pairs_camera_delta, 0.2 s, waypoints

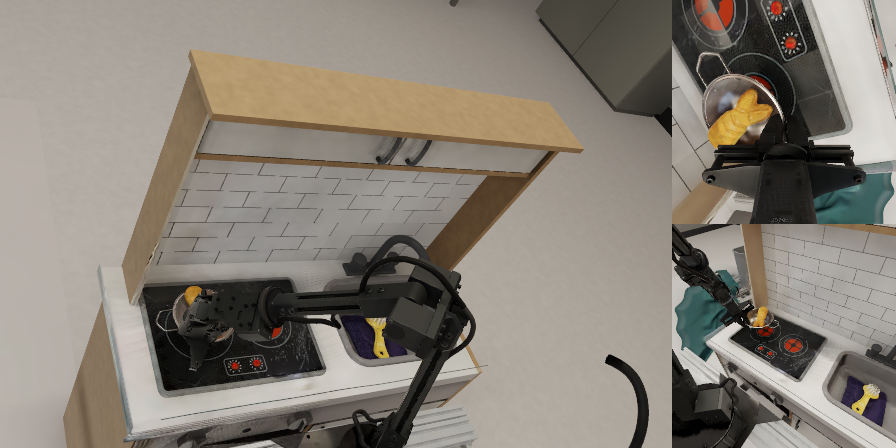R -194 164 935, -37 37 85, -18 87 -46, 7. Camera 912, 42 -63 -65

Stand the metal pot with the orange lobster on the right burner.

position x=+42 y=-4 z=+34 rotation rx=-2.6 ry=+4.2 rz=+4.9 grip=-7
